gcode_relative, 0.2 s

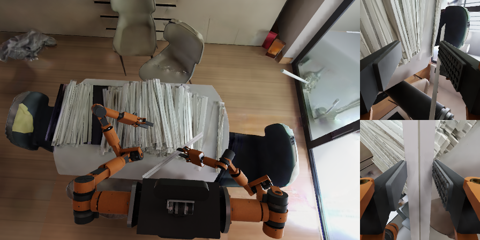R 301 8 232, 34 65 -67, -67 -33 -66, 31. L 438 208 299, 0 -75 -66, 1 -66 75, 46. Camera 14 14 1463, 38 0 -93, 5 -100 2

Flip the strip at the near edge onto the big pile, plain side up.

T1 G91 G1 X23.9 Y-1.9 Z16.8 A5.9 B-6.2 C5.5 S24.3
T2 G91 G1 X-3.0 Y-26.7 Z2.8 A-8.1 B-0.1 C0.0 S46.5
